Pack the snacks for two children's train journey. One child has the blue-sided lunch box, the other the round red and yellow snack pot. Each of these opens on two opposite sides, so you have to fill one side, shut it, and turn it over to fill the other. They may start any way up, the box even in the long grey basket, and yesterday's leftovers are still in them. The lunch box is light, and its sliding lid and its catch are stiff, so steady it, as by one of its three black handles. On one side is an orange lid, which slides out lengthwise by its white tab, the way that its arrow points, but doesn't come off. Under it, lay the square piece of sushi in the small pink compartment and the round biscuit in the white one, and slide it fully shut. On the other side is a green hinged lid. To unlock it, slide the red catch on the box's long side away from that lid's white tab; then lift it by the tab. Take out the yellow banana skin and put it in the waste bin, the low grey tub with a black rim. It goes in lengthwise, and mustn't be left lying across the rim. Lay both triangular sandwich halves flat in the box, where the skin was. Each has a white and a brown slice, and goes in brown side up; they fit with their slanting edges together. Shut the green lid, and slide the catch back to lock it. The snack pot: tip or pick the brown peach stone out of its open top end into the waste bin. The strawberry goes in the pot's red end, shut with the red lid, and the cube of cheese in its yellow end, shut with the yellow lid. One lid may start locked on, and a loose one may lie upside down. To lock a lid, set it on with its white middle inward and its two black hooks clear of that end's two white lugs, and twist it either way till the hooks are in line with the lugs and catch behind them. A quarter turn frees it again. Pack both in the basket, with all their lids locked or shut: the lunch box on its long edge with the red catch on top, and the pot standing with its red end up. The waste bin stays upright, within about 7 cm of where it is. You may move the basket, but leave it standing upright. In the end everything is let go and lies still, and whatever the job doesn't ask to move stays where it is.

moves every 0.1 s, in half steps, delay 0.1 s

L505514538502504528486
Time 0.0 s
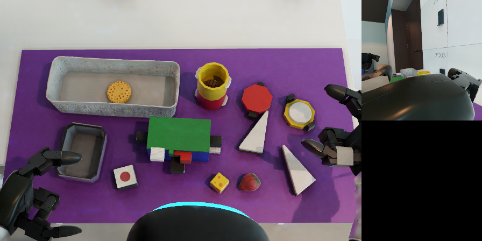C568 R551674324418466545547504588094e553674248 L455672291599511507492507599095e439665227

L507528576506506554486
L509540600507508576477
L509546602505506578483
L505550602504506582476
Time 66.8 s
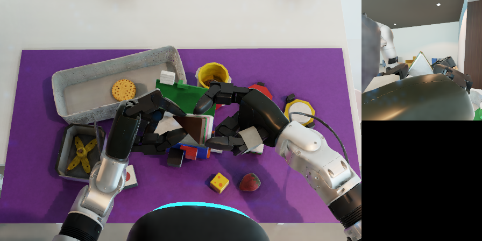C568 R503661314411466469467499594044e564660265 L495666317600491503492436576019e449676259

L502500500500500500485
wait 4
R500502498500498500524
R500502500500498500524
R498502500500498500520
R498500502500500500513
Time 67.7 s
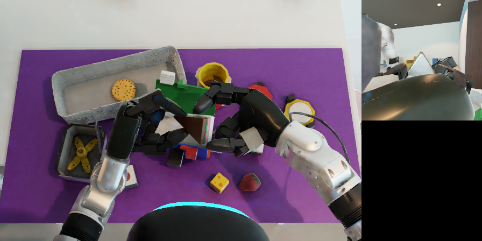C568 R503661314412466468466499594053e564660265 L496666317600491503492436576019e450676259

R498500500500500500509
R500500500500502500507
R500500500500502500506
R500500498500500500505
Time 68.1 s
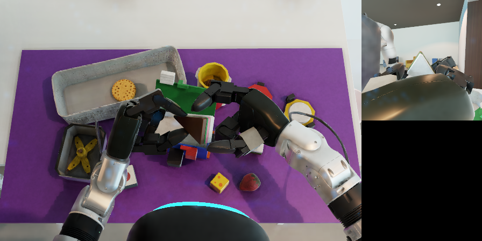C568 R503661314412466468467499594057e564660265 L496666317600491503492436576019e450676259

hold
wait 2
R514490505
R527480510
R537470515 L496518504486492525490
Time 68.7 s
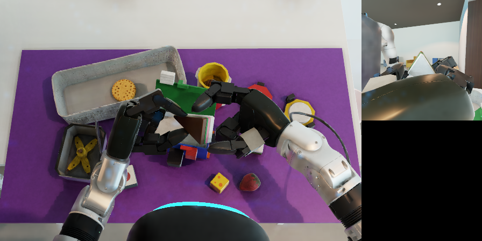C568 R505660314412466467466499594058e565659265 L496666317600491503492436576019e448676258

R541466517 L495534508471484548490
R529476512 L493548513459476567490
R515488509 L493550517457472569490
R504494506 L489554517457472571490
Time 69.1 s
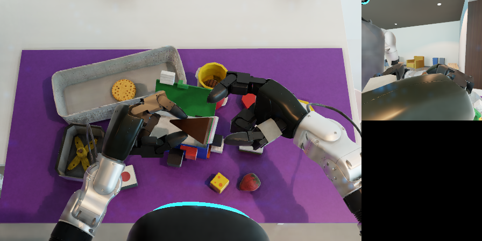C568 R509657315412466468466500594058e567657266 L495672319596524511503451587019e445675256

R504496506 L487558515455470571490
R504494504 L483558515455470573490
R504494504 L481560515455468571490
R502496504 L479562513455468571490
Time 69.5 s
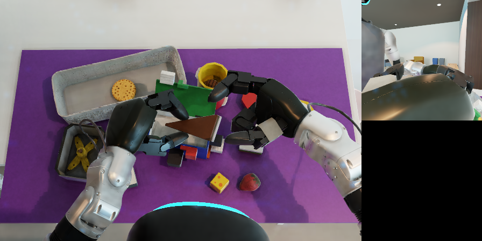C568 R510656316412466468466500594058e567657266 L495680321576564511506476597019e445673263

L477566512453466571490
L478550504467474548490
L478536498482482525490
L484520497493490509490
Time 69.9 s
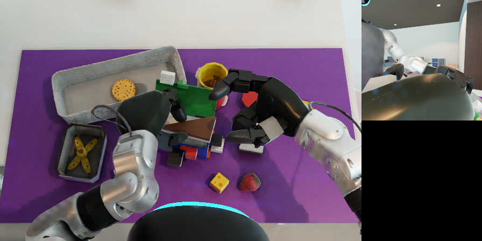C568 R510656316412466468466499594058e567657266 L493688322553585504499497600019e449669276

L490506505500494504490
L490502507500494504490
L492500507
L494500504
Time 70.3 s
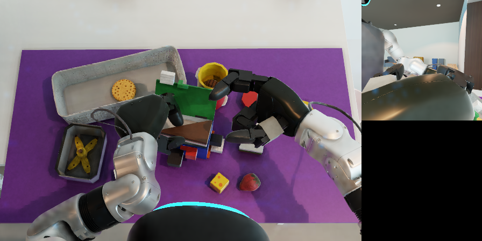C568 R510656316412466468466499594058e567657266 L493689322551586504497497600019e449669276

L496500502
hold
hold
hold
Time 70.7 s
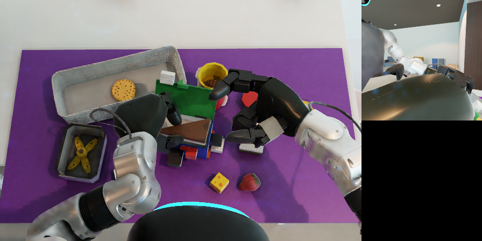C568 R510656316412466468466499594058e567657266 L492689322551586505496497600019e449670275

L498514500504496498490
L494526502506492496490
L494526504506494496490
L496514506506496500490
L500506504
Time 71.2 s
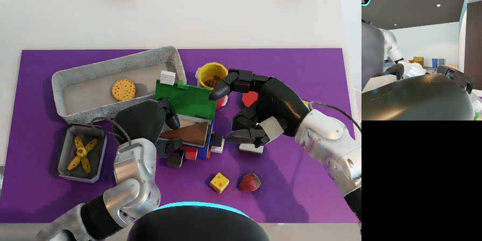C568 R510656316412466468466499594058e567657266 L491693322551585508492495600019e450672271

hold
L500500500500500498520
L500500500500500498520
L500500500500500498517
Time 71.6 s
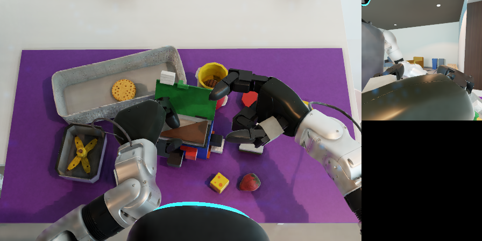C568 R510656316412466468466499594058e567657266 L491693323551585509492494600021e450672271

L500500498500502500511
L502500498500502500508
L500500498500500500507
L502500498500500500506
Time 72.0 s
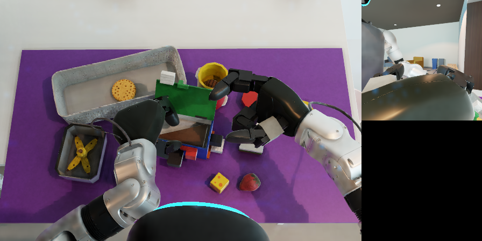C568 R510656316412466468466499594058e567657266 L491693323552585509492494600028e450673271

L502502498500500500505
L500502500500500500505
L500500500500500500505
L500500500500502500505
L500500500500500500505
L500500500500500500505
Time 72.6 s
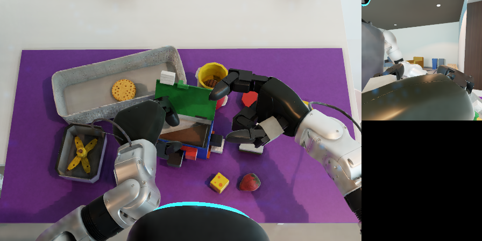C568 R510656316412466468466499594058e567657266 L491693323552585509492494600028e450673271

L500500500498500500505
L500500500498500500505
R512524505521490479500 L494478498500500500505
R523548510539482459500 L486456499500500500505
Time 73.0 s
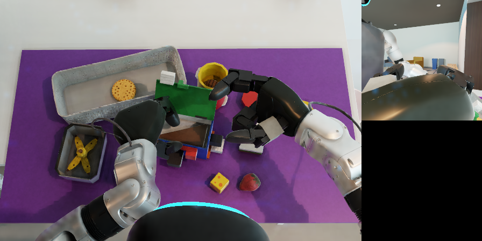C568 R510656316412467467466499594058e567656266 L491693322552585508492495600028e449672271

R531572516552476442500 L468440494502502500505
R533580514554476438500 L453438491500502498505
R535582514554474438500 L431442485498506496505
R535582512554472438500 L417438486500508494505
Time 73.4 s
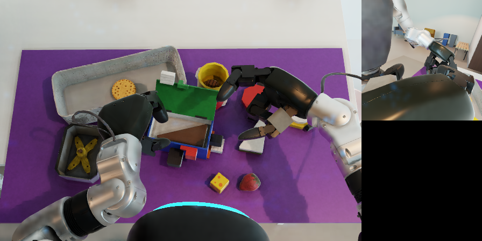C568 R515667319414511450449483584058e564654272 L483683321552585507494496600029e441667272

R535580512554472438500 L407438482500512494505
R537580511556472436500 L409432484502512494505
R537580509554470436500 L441448494504508494505e467486460
R535578510554470438500 L476464504506504496505e491498483
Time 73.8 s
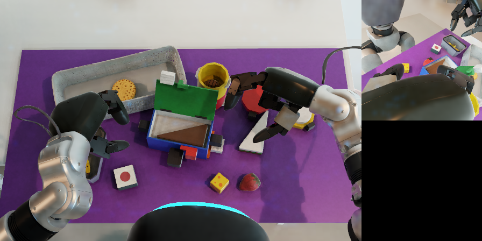C568 R520678322431551448432479570058e562653276 L469676317553585501499499600029e430662265

R535578508554470438500 L494482506506502498505
R535578508554470438500 L490492507504498502505
R535578508552470438500 L492496505504498502505
R539578511552472438500 L492498505502496502505
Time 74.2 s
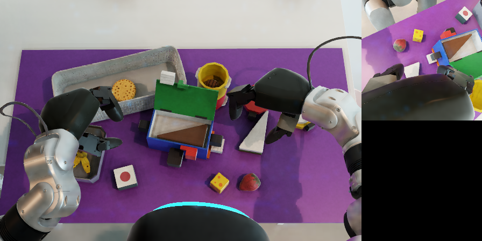C568 R527692324468588465414488549058e561652278 L468673317555583502502497600029e430662264

R526550506535480457500 L494498504502498502505
R516526503517490479500 L496498502500498500505
R506508500504496494500 L496498502500498500505
R506506498 L498500500500500500505
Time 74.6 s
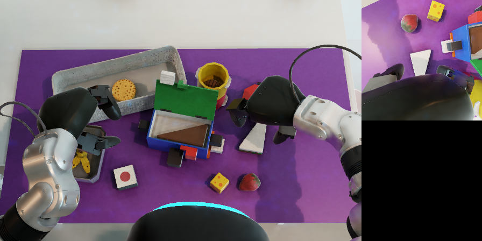C568 R529698325486596478409496540058e561652277 L468673318555584503501496600029e430662264

R504504498 L500500500500500500505
L500500500500500500505
L500500500500500500505
L500502500500500500505
